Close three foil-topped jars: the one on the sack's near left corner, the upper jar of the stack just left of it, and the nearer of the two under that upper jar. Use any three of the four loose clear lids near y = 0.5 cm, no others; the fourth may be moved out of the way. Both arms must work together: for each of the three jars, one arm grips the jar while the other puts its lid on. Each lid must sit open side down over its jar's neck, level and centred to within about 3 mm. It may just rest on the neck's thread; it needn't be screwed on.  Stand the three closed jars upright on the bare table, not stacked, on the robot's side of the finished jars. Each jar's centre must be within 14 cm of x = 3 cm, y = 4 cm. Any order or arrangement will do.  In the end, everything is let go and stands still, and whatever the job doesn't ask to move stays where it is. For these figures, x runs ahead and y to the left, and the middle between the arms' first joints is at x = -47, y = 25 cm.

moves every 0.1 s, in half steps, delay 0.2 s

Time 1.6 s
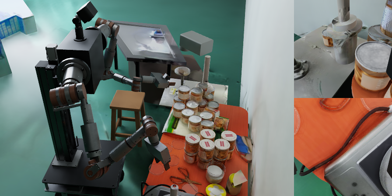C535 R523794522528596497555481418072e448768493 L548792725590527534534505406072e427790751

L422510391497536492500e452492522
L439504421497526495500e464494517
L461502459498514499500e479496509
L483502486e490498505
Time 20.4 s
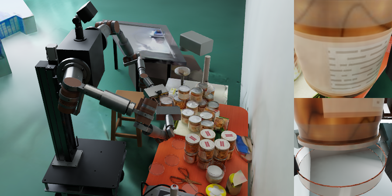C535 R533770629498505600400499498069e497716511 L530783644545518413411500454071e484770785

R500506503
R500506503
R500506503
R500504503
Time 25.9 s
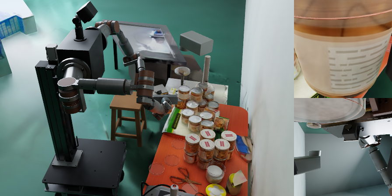C535 R527762634497542591400498498072e499683515 L530783644545518413411500454071e484770785

hold
R500502500501500498484
R500506500501500498484
R500508500500500500478
R500508500500500500482
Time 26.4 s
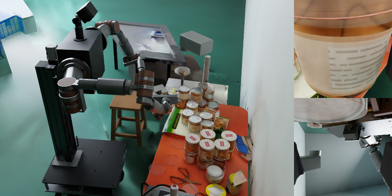C535 R527762634497542591400499498059e499683515 L530783644545518413411500454071e484770785

R500506500500500500477
R500508500500500500481
R500508500500500500479
R498508499500500500484
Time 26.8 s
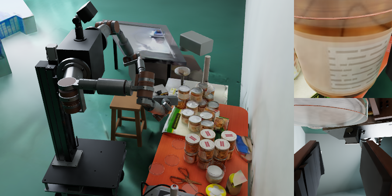C535 R528763634498542591400499498027e500684515 L530783644545518413411500454071e484770785

R498514499500500500494
R501522498
R508518497
R515514495
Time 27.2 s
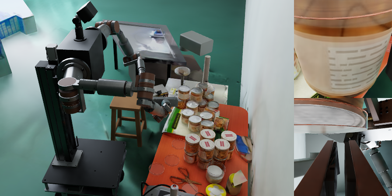C535 R528766633498542591400498498004e500686515 L530783644545518413411500454071e484770785

R522506495
R524502497
R524502502
R523502504
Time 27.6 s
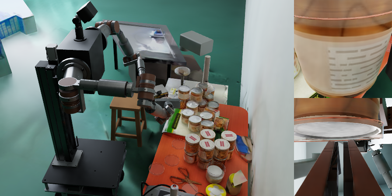C535 R532768633498542591400499498003e500688517 L530784644545518413411499454071e484770785

R513500503
R510502506
R515502510
R513502509
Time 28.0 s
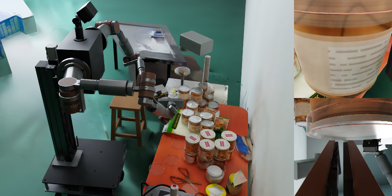C535 R536768633498542591400499499003e501688520 L530784644545518413411499454071e484770785

R509490505500500500505
R505480504500500500505
R503476503501500498540
R502472501501500498540
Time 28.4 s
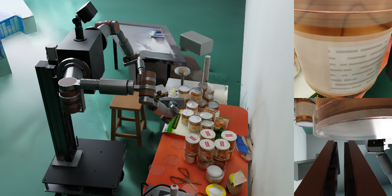C535 R538767635498542591400498499005e502687522 L530784644545518413411499454071e484770785

R500472500500500500540
R500478500498500499527
R502490501498500499511
hold
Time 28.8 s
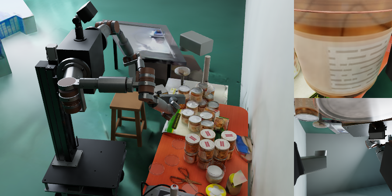C535 R538761635498542591400499498065e501683522 L530784644545518413411499454071e484770785

hold
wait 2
R496500486509498502500e499518483
R489498461520494504500e495544454
R491500452522496505500e492548448
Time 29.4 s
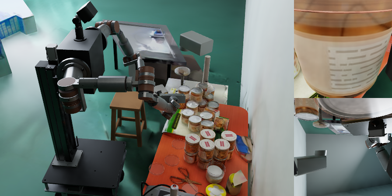C535 R538760635497541591400499497071e501683521 L530784644545518413411499454071e484770785

R499502473510500503500e495524472
R504502493
hold
hold
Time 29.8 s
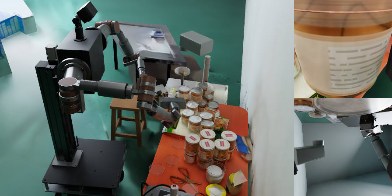C535 R537760628494531595400496495071e500690514 L530784644545518413411499454071e484770785

hold
R497512495506500500500e499520492
R493538478516498500500e495568478
R489570454527500502500e487614465
R486594427531506500500e473636458
R480592425524508500500e464620459
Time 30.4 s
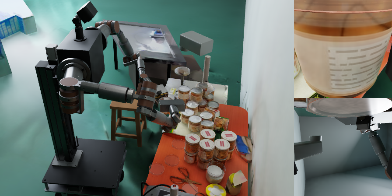C535 R535764626493522597400498493071e499698512 L530784644545518413411499454071e484770785

R484566444516506500500e471582472
R494530476507504501500e487536491
R498508496
hold
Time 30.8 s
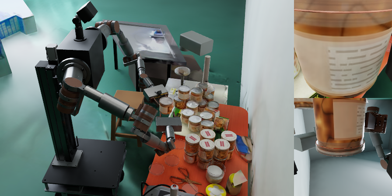C535 R533779612498507600400499498071e494719505 L530784644545518413411499454071e484770785

hold
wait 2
R502498501500500503500e500500503
R503494508505502510500e502506507
R507486516511506520500e501514511
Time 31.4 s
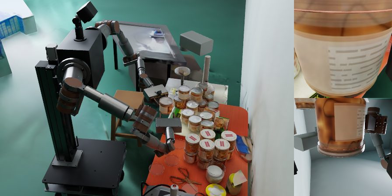C535 R533780612498507600400499498071e493720505 L530784644545518413411499454071e484770785

R510478525518508531500e501520517
R514474530523510541500e502526523
R518472531529512549500e501532527
R525470529536512557500e498538533
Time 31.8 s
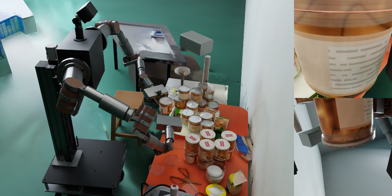C535 R535776616503496600402481502071e493723508 L530784644545518413411499454071e484770785

R529474528539512562500e496542536
R534478522543512566500e494544537
R538486514548512570500e492546540
R543496505552512574500e488550542
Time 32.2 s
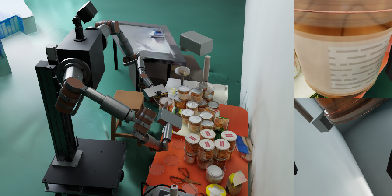C535 R541769622519474595420440500072e493731514 L530784644545518413411499454071e484770785

R542508497557512575500e485550545
R542522488561512573500e482552548
R538540480562512572500e478552550
R531556474563514570500e475550547
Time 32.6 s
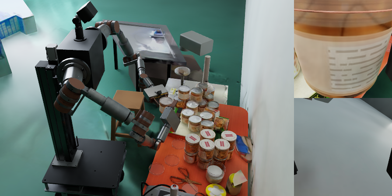C535 R551769621548457576463411473072e490741523 L530784644545518413411499454071e484770785

R522570469565516566500e472548547
R510584467566518562500e471546549
R497592466562520556500e469542545
R484598463559522554500e468540541
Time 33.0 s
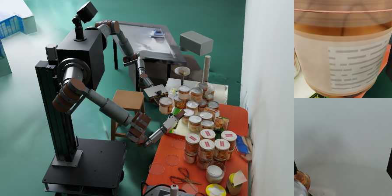C535 R558782614579460547502426433072e485751533 L530784644545518413411499454071e484770785

R472600465556524548500e470534538
R464598469551524541500e470532538
R456594475547522538500e471528533
R453584478539522534500e474522528
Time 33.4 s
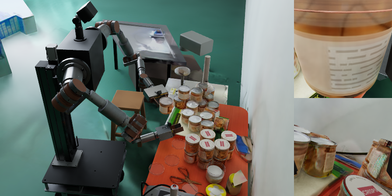C535 R555802606596480517509465407072e478759542 L530784644545518413411499454071e484770785

R455568485533520526500e478518526
R459556489526518519500e480516523
R470542492517512514500e486510517
R483524496511506509500e493506508
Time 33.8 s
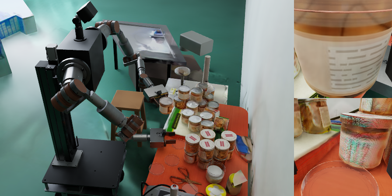C535 R545819601600500498498493400072e473764548 L530784644545518413411499454071e484770785

R493508499e497502503
hold
hold
hold
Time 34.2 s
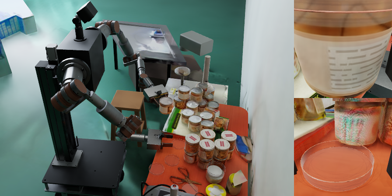C535 R542823600600506494494499400072e472765550 L530784644545518413411499454071e484770785

hold
R503502500
R506506502
R506506502
R505504504
R503504503
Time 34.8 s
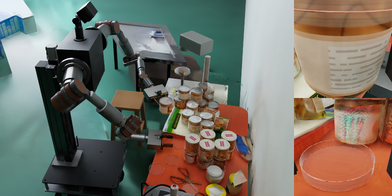C535 R543824600600506493493499400072e472765550 L530784644545518413411499454071e484770785

R503504503
R504504501
R504504501
R504502501
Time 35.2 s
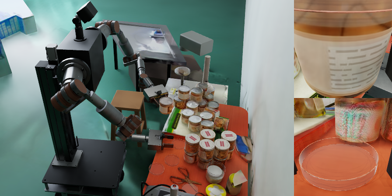C535 R544825601600506493493499400072e471765552 L530784644545518413411499454071e484770785

R504502501e491508498
R504502501e490508497
R503502497
R503500500
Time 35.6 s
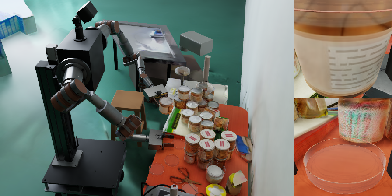C535 R545825602600506494494500400072e470766552 L530784644545518413411499454071e484770785

R504502501
R506502500
R506500500
R504500501
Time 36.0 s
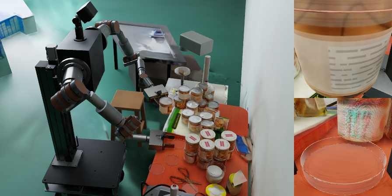C535 R545826602600506493493500400072e470766552 L530784644545518413411499454071e484770785

R503502500
hold
hold
hold
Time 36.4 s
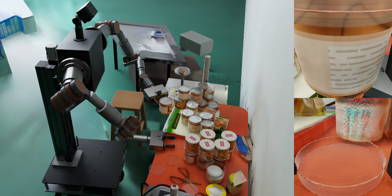C535 R546826601600506493493499400072e470766552 L530784644545518413411499454071e484770785

hold
R503498500
R504498501
R504500501
R506500500
R506500500
hold
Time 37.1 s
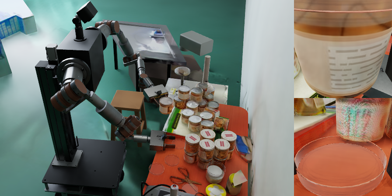C535 R547827601600506493493499400072e470766552 L530784644545518413411499454071e484770785

R503500500501500498492
R504500501500500500492
R503500500500500500494
R501500498500500500494e493506496
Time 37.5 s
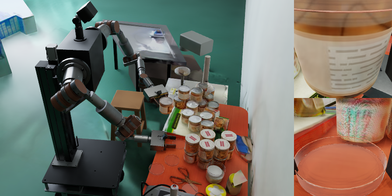C535 R548826601600506493493500400070e470766553 L530784644545518413411499454071e484770785

R500500500500500500494
R500502497500502500504
hold
hold
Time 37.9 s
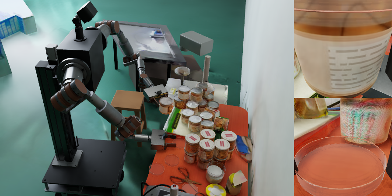C535 R548826602600506493493500400070e469767553 L530784644545518413411499454071e484770785

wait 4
R496488502500500500508
R493476502
R494472500
R494474500
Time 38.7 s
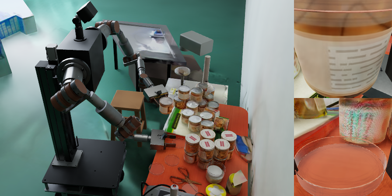C535 R547825602600506493493500400071e470767552 L530784644545518413411499454070e484770785

R494474500
R497486500
hold
hold
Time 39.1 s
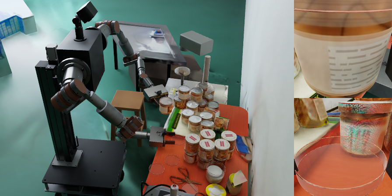C535 R546819603600506493493500400071e472765549 L530784644545518413411499454070e484770785

hold
R493490496490492494500e497504482
R472472489470478480500e489512448
R451460484458472469500e482516426
R451470487466478476500e484514439
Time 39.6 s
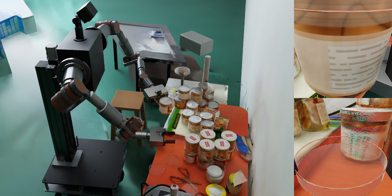C535 R545817602600501498498494400071e472765546 L530784644545518413411499454070e484770785

R477492493487492491500e492504472
R494500498
hold
hold
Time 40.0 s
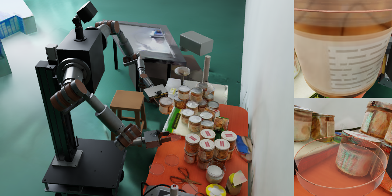C535 R538812599599488511508474404071e470767535 L530784644545518413411499454070e484770785

hold
R503496500498498499500e502498494
R510484503492494493500e507492485
R520466504482490487500e514486475
R526448507474486481500e520478464
R530432508468480473500e525472453
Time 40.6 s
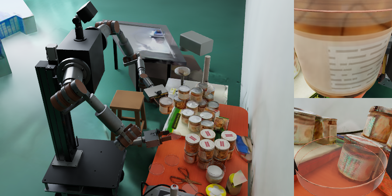C535 R539810601598485515510470405071e470766534 L530784644545518413411499454070e484770785

R529422509462480467500e526466446
R523414510454480461500e527458438
R516408509447478454500e527450431
R506406505444480449500e525444424
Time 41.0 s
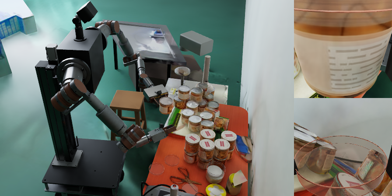C535 R544795603589471535514443419071e475760524 L530784644545518413411499454070e484770785

R492410503442482442500e520440425
R480420501437482438500e515434424
R473428495437486432500e509428418
R465438488439488429500e503430423
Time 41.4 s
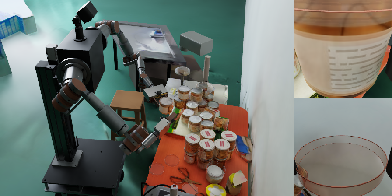C535 R543775606567461564493412453071e480748508 L530784644545518413411499454070e484770785

R460450482436490427500e496426422
R460464473439492427500e489426424
R461474469443492428500e482430432
R465484464448494429500e478436439
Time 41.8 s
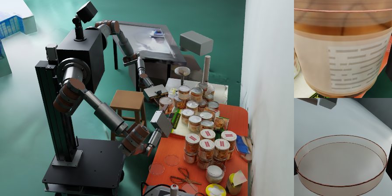C535 R535764604539469587447416494070e480733492 L530784644545518413411499454070e484770785

R471492460451494431500e474440444
R476496458455494435500e472446450
R481500460463496445500e473454458
R486500464468496451500e475460465
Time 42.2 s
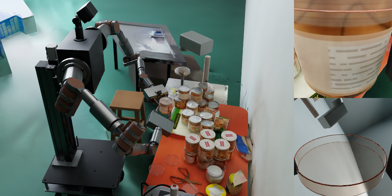C535 R527761597523490597411457516070e476720479 L530784644545518413411499454070e484770785

R490500468474496459500e478468473
R495500475482498472500e483478480
R499500486489500485500e489488488
R501500496e497496497
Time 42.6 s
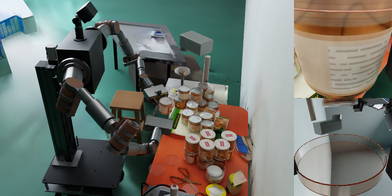C535 R524762590518504598402494519070e471712472 L530784644545518413411499454070e484770785

hold
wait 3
L504504498e501502496
L515518489501496498490e500508482
L529534475501490498490e501514462
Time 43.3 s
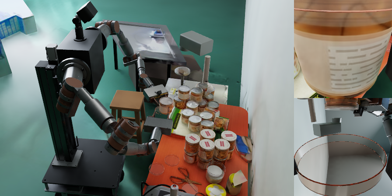C535 R523762589519507598402499519070e470711471 L530784644545518413411499454070e484770784

L538546459500488500490e501520440
L543556450500486500490e500522426
L545558438501486498490e499522412
L539558430501488498490e498520404
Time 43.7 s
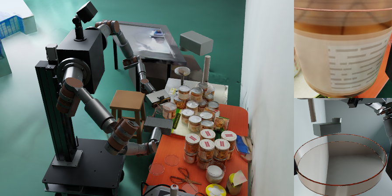C535 R523762589519507598402499519070e470711471 L536792638551519416415500448070e484773775

L533556425498488499490e496514397
L522552422498490499490e496508397
L512546421498492499490e494502397
L502542428e493496407
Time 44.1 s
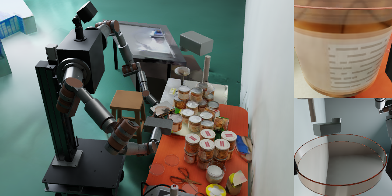C535 R523762589519507598402499519070e470711471 L544806624559519422420501440070e483777755

L493532431499498502490e492492417
L491522440e493490428
L490518457e495492448
L492508472e496494470
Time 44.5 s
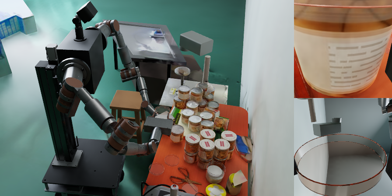C535 R523762589519507598402499519070e470711471 L545815609562518424422500437070e482776737

L498502490e499498489
hold
hold
hold
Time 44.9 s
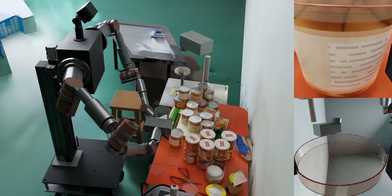C535 R523762589519507598402499519070e470711471 L543816604562518423422500437070e481775730

hold
L504506493e503494490
L507518477e511482462
L510526467500502500490e517470446
L508520472502504501490e514474456
L505502485e506488481
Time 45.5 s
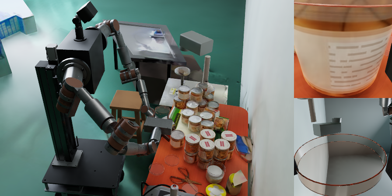C535 R523762589519507598402499519070e470711471 L545819602562518424422499437070e482773726

L501498496
hold
hold
hold
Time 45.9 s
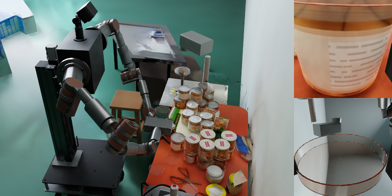C535 R523762589519507598402499519070e470711471 L545821599561519423421500438070e484770721

L500508500
L500514500
L500518500
L500518500
L500510500e487504491
Le486508498
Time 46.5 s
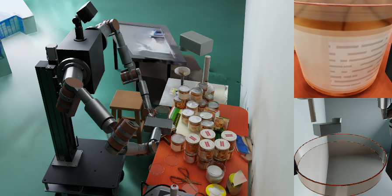C535 R523762589519507598402499519070e470711471 L546823599561518423422499438070e484769719

L502500501500500500514
hold
hold
hold
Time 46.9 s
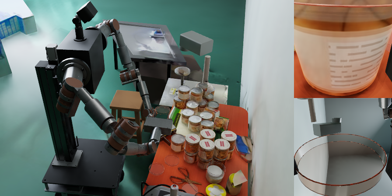C535 R523762589519507598402499519070e470711471 L546823599561518423422500438071e483769718

hold
hold
L496490505
L492480509
L491478513
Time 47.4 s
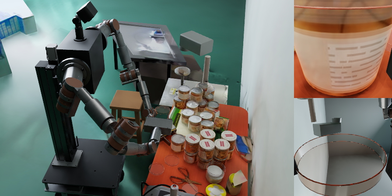C535 R523762589519507598402499519070e470711471 L546822599561518422421500438072e482770719

L493478515e470528529
L492478512e468526525
L494478513
L492478512
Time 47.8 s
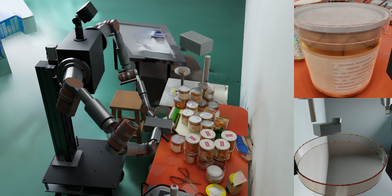C535 R523762589519507598402499519070e470711471 L544817601560518422421501439072e478775726

L492480509
L496492505
L500500503
hold
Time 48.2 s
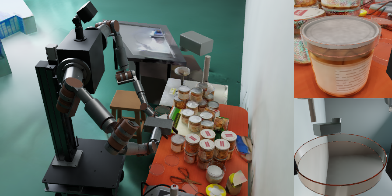C535 R523762589519507598402499519070e470711471 L542813602560518422421500439072e473779729

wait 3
L502498510498498499500e496504507
L507496541497492497500e490514531
L512496581494486498500e478524563
L511496620493482496500e469530592
